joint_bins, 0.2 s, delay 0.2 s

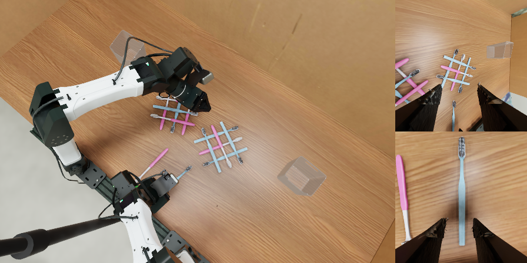R joints 77 90 42 -41 22 86, 117 -38 41, 37 -7 -93, -18 -98 0, 36. L joints -20 108 91 -42 29 -26, 411 12 191, 26 -60 -76, -12 -80 59, 55. Camera 170 -147 946, 21 15 -97, 62 -79 1

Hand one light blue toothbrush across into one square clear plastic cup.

127 131 125 134 128 127 95 128 128 128 128 128 128 143
